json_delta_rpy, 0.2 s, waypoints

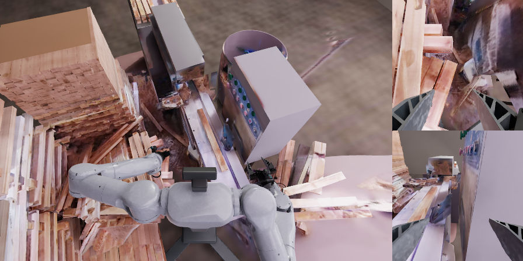R 258 -298 159, 94 25 -24, 27 -96 3, 78. L 349 233 13, 53 -2 -85, 32 -92 22, 49. Camera -124 1 1206, 48 2 -88, 1 -100 -2

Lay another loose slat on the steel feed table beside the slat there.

{"left": {"position": {"x": -23.2, "y": 58.0, "z": -31.5}, "rotation": {"roll": -1.0, "pitch": -0.2, "yaw": 1.0}}}
